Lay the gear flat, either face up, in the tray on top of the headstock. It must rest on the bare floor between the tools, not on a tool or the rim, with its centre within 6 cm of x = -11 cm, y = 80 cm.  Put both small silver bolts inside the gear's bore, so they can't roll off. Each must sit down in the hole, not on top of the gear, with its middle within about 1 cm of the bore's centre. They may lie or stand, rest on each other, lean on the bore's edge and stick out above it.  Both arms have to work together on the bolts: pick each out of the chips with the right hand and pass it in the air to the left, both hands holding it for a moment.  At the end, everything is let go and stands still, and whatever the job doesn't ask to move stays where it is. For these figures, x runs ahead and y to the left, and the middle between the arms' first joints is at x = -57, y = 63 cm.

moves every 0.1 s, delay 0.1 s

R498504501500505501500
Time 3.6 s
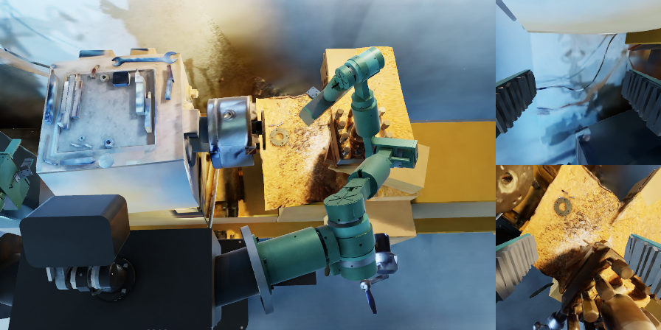C571 R557752384499597523574485565080e592733343 L329774360499538593499593462080e293742230

R495507500499511503500
R490515501498523506500
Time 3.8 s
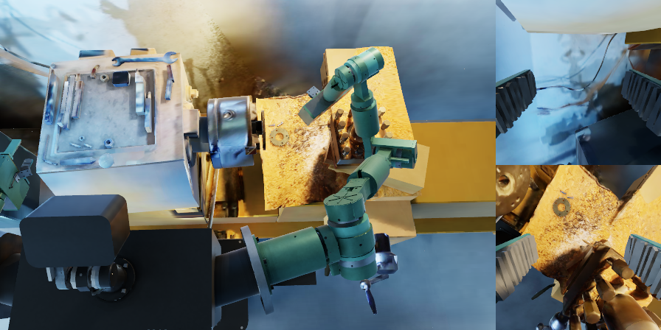C571 R556754384499597522580487559080e590735343 L329774360499538593499593462080e293742230

R486523503498533508500e488516493
R483527503498537510500e485519490
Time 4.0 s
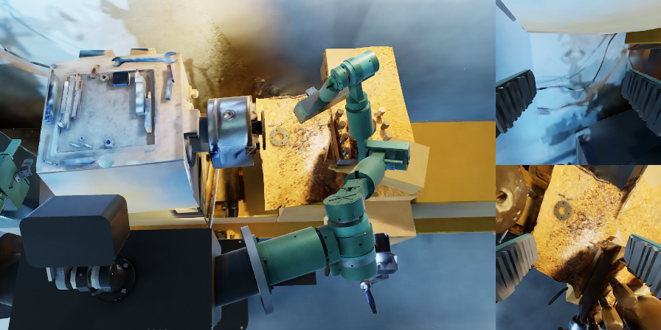C571 R553759385499598521593494536080e587738341 L329773360499538593499593462080e293742230

R483529503497540510500
R481531503497541510500
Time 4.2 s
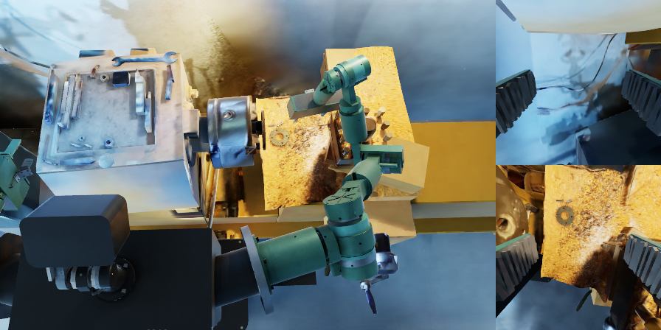C571 R550766386498598519600501505080e582743339 L329773360499538593499593462080e293742230

R481530503497541510500
R481530503496542510483
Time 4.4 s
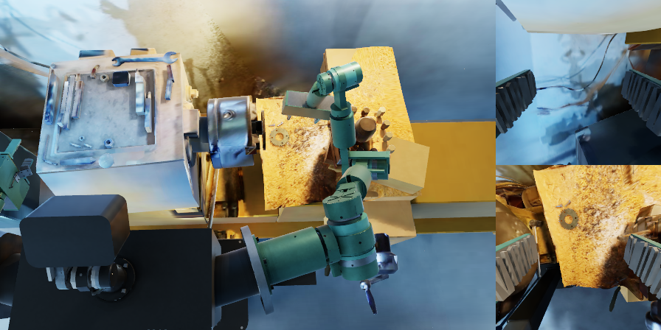C571 R546772387497598518596508474080e574749336 L329773360499538593499593462080e293742230

R481530503496542509483e467519486
R481532504496542509478e466517485
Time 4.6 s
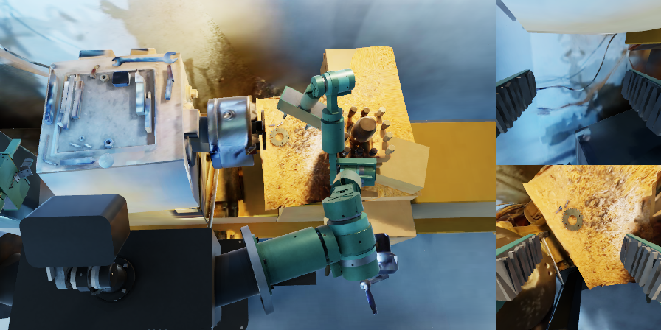C571 R542779388496599516581513443065e567754332 L329773360499538593499593462080e293742230

R482534505495542509484
R486544506494540509484
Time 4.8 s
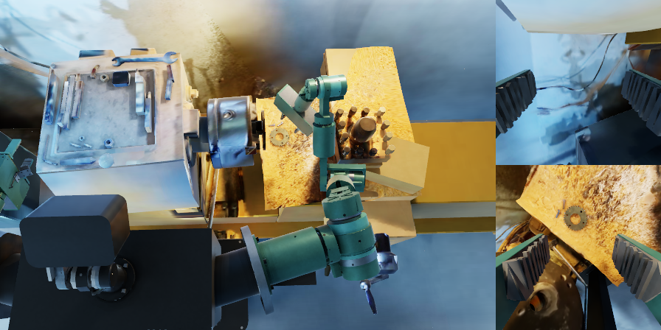C571 R539787389494599514558515420052e559757329 L329773360499538593499593462080e293742230

R491553508495537508489
R498557508495528507494
